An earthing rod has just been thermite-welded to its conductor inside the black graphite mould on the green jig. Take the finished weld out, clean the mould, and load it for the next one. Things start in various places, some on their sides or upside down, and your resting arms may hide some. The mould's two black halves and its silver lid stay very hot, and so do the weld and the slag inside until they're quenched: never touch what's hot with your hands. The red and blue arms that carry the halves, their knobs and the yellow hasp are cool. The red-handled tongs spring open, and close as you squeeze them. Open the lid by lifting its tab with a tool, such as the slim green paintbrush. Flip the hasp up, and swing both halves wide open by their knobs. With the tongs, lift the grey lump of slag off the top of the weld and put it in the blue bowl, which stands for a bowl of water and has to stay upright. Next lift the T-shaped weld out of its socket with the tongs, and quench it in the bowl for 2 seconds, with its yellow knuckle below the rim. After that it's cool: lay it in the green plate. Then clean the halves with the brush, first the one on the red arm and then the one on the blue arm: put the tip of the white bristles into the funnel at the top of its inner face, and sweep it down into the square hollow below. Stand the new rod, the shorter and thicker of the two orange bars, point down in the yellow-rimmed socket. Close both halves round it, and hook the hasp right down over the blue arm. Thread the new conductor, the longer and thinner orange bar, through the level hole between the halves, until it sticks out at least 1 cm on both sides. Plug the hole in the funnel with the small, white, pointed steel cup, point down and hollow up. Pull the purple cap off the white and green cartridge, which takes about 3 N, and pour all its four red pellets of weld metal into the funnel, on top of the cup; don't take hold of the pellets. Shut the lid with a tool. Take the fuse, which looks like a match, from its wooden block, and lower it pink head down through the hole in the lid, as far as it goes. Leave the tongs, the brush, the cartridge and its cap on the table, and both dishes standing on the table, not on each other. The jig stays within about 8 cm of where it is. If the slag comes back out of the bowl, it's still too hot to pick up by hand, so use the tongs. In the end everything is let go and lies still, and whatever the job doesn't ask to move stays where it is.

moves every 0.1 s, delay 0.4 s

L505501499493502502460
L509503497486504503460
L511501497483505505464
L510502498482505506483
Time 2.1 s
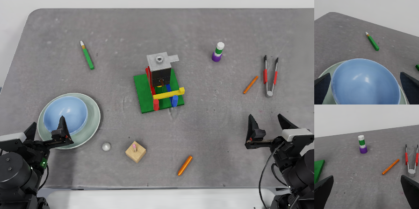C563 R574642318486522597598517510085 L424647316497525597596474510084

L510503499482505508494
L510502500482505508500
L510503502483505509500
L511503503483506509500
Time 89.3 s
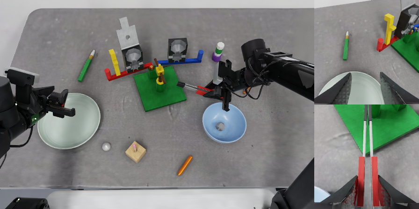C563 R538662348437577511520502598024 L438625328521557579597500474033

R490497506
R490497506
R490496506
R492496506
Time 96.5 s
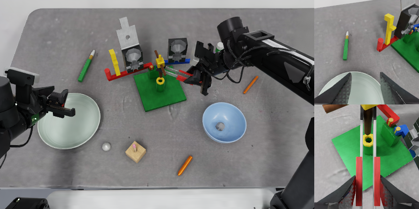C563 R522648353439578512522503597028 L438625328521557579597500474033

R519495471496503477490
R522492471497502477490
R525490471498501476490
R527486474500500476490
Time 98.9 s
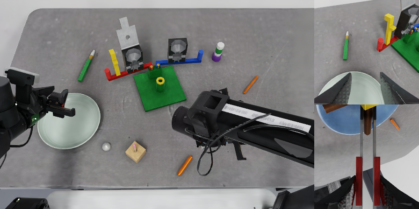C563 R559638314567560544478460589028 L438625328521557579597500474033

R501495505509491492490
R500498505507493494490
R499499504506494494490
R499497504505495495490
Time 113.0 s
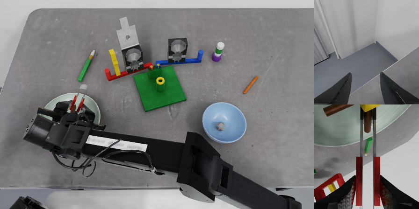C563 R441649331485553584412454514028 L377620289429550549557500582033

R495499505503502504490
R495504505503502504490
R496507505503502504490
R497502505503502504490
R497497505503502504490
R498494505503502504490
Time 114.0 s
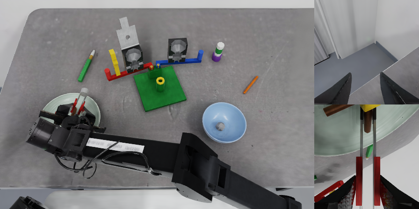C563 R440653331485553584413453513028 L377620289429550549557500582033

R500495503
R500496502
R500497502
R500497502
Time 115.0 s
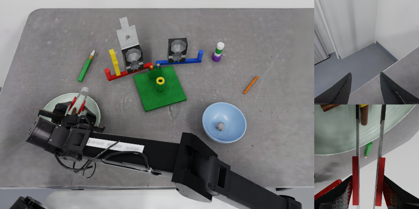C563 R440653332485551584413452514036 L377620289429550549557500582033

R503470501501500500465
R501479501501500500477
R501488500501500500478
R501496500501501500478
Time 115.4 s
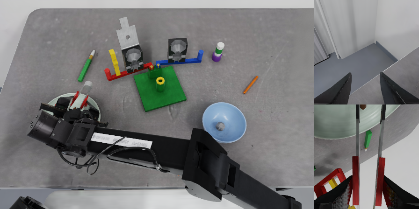C563 R443646333485551585414451514030 L377620289429550549557500582033

R500498500
R500497501
R500498500
hold
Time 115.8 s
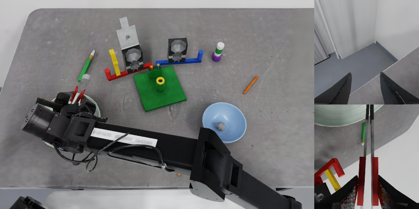C563 R444640333485551585414451514024 L377620289429550549557500582033

hold
R511493502498502501490 L499501515499506499505
R521487504495503501490 L499502531497511498505
R523484505494504501490 L499500534497513499500
R528485505492505502490 L499498532498511500500
R535492503490506501490 L500499533498512500500
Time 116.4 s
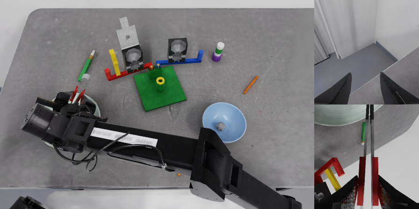C563 R444640333485551585414451514024 L377620290430551550558500581034

R539492502489507501490 L502501535498512499500
R527494502493505501490 L501499524499509500500
R527495499493505501490 L503500525499509500500
R531496496491506501490 L506503531498511500500
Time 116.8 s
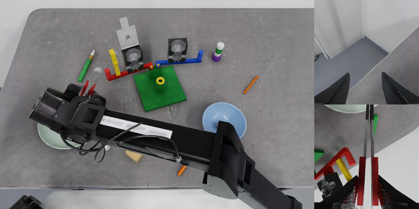C563 R454635335489558581415453523024 L377622302440556558570501571038

R539493497490508501490 L507506537498512500500
R528494498493506501490 L504502525499508500500
R527497496493506501490 L506502525500508500500
R532498494491507501490 L510505530499510500500
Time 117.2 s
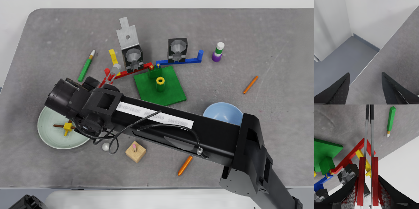C563 R465633335495567574417456534024 L378624312450560563579502561038

R539496495490509501490 L513509535498512500500
R528496497494506502490 L508504524499508500500
R527499498493506502490 L509504524500508500500
R531500499492507502490 L513507528499510500500
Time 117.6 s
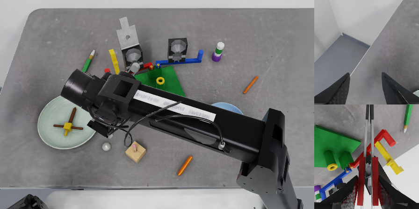C563 R477631334500574567420460544024 L381628323459562566586502551038

R540499501491509502490 L517511533498512500500
R528498501493506501490 L511506523499508500500
R525500502493506501490 L512507521500508500500
R530503504492507502490 L516509525499509500500
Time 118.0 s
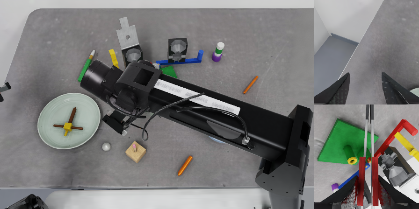C563 R489631334505580560425463555024 L385632332468565569592503540038

R539502507491509502490 L521513529498511500500
R527500504494506502490 L514508520499507500500
R524503504493505502490 L514508519500507500500
R529505507492506503490 L518512523499509500500
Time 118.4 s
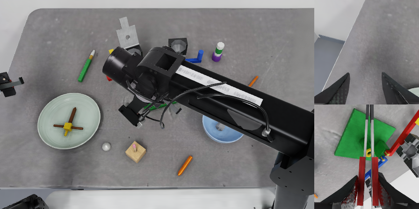C563 R500631335509585551431468565024 L391637341477568570596503529038

R537505511491507503490 L524517526498511499500
R525502506494504502490 L516510518499508500500
R523503502494504503490 L517510517500507500500
R528504501493505504490 L521513519500508500500
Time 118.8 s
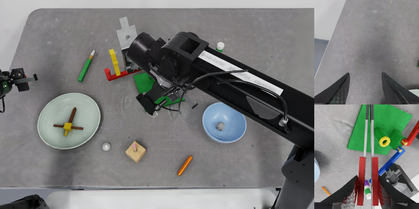C563 R512632338511590542438473574024 L397642349485570570598503518038

R537504505492508505490 L526518521498510500500
R525502502495505504490 L517511515499507500500
R523502498494505505490 L518512514500507500500
R528503497493506507490 L523516516499508500500
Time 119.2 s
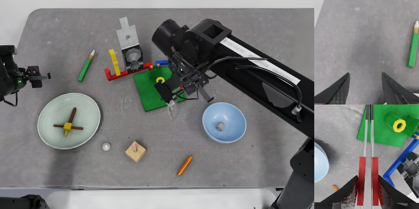C563 R523634342512593534446478581024 L404648356493572569600502507038

R538503499493508507490 L529521518498510499500
R525501498495505505490 L519513512499507499500
R521501495495505506490 L519513511500507500500
R525503493495507509490 L524517513499508500500
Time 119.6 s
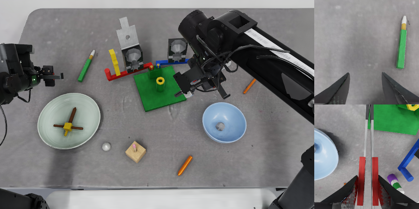C563 R535635344510596526455481587024 L412654361500574567600502497038

R534503493494509510490 L531523513498510500500
R519500496497505507490 L519514509499506500500
R517504495497505507490 L514512510500504500500
R524508493496507510490 L513515513500504500500
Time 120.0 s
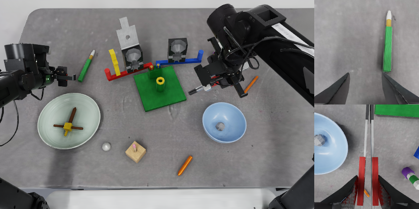C563 R546637344505598518465485593024 L420660365508576565599501487038

R529509495496509510490 L514518512499504500500
R526512497497509510490 L509516511
R524516497497509511490 L506513513
R525517498496509510490 L504513512
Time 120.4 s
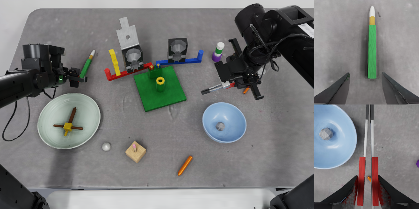C563 R557639342498599513477487596024 L428666369513577563598501479038

R523519500497508510490 L503508508
R521523501497508510490 L501503504
R522525501497509510490 L500501503
R513515501498505508490 L500502502
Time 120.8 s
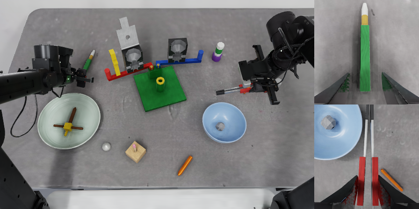C563 R570645341489599508493491599024 L431672372515577561597500477038

R512516499499505508490 L500502502
R515520496499507510490 L500502502
R522526495498510510490 L500502502
R512516497500506507490 L500502502
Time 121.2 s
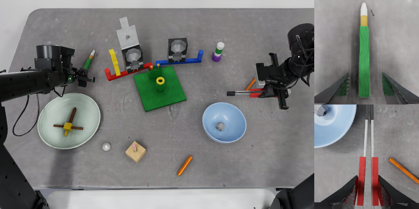C563 R580654342480598505506496600024 L431673373515577562597500476038

R509516497501505507490 L500502501
R511522495501507509490 L500502501
R511520495500506507490 L500502501
R503514499501502504490 L501502501
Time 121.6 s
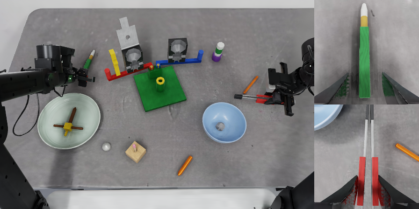C563 R588662340472596505517500599024 L431673374515577562597500476038

R497511502502500503490 L500502501
R497514500501500503490
R497514499
R496507500
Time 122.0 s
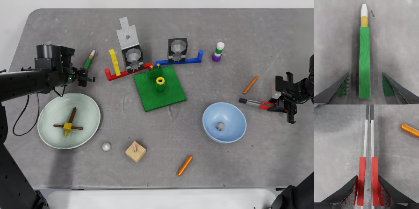C563 R593670339467594507525502597024 L431673374515577562597500476038

R496501500
R497499500501499502538
R497499499500499502538
R497498499500500502529
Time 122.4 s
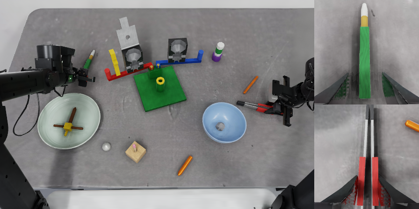C563 R592675339466594507525501597024 L431673374515577562597500476038

R497498499500500502510
R497498499
R497498499
R497498499
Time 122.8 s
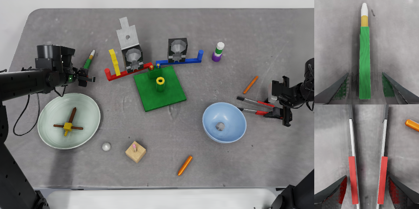C563 R592676339466594508525501597055 L431673374515577562597500477038

R497498499
R500484498
R504469498
R503475498
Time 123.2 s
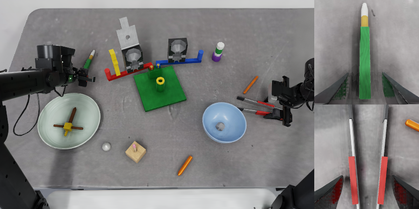C563 R592676339466594508525501597060 L431674374515577562597500477038

R498476497501503500500
R495472496501506499500
R495472498501506498500
R492478499502509497500
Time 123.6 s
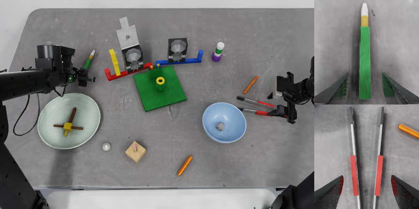C563 R593669339465593509525500597060 L431674374514577562597500477038

R490483499503512497500
R491485500503512497500
R496491502502509497500
R497493501502507498500
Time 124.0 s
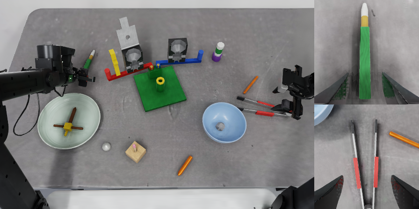C563 R592659339467593513531497595060 L431674374514577562597500477038

R496493500503507498500
R496493501503507498500
R497494502503506498500
R498494502503506498500
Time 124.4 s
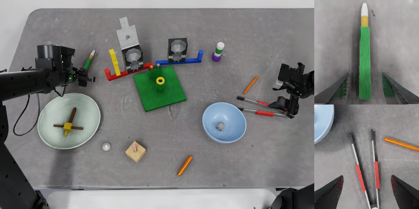C563 R588654338471594520542494590060 L431674374514577562597500477038

R497494501503506499500
R497494501503505499500
R499496502502504499500
R501498502
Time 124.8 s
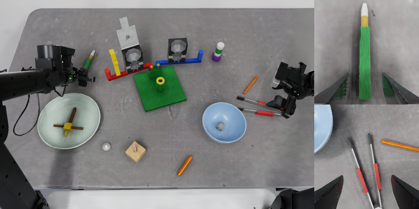C563 R586651338474593525549491587060 L431674374515577562597500477038

R502500502
R502499502
R502499502
R502499502
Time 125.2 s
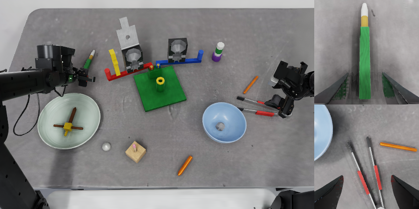C563 R585650338475592528553489584060 L431674374515577562597500477038

R502500502
R502500502
R501499502
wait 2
R494491500504507499500 L501503502
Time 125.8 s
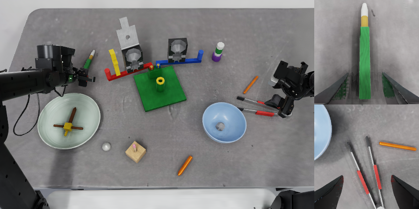C563 R585650338475593529554489584060 L431674374515577562597500477038

R488482498508513500500 L501506505
R485477498511517503500 L501508507
R486478498511519505500 L501508507
R487479497510519506500 L501504504
R487479497511518507500
R488480497511517509500 L500500501501500500462
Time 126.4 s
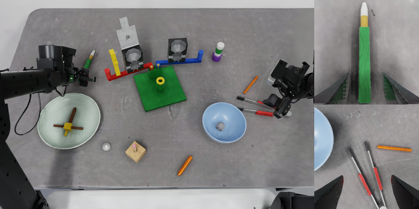C563 R582645337478590537561483577060 L431675375515577562597500476038

R488481497511517510500 L500500500501500500462
R489481496511516511500 L500487499500500500477
R490480496512515512500 L500475498499500500487
R492482496511514512500 L504465493499500499487
